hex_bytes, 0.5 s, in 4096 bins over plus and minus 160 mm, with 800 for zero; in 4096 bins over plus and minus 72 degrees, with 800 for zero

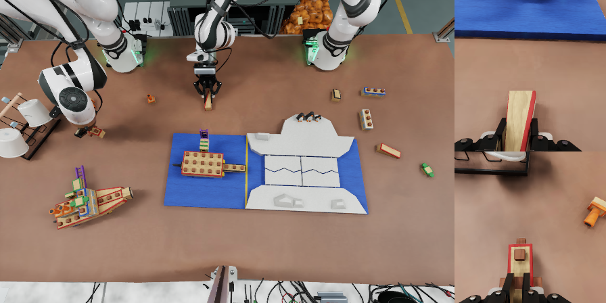R -615 847 411, -47 87 16, 34 1 94, 13. L -107 913 581, -1 71 -71, -100 0 1, 26. Camera 936, -2 94 33, 100 2 0

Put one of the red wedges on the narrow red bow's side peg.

800800800800800800FF980F7FD7F0800800800FEB
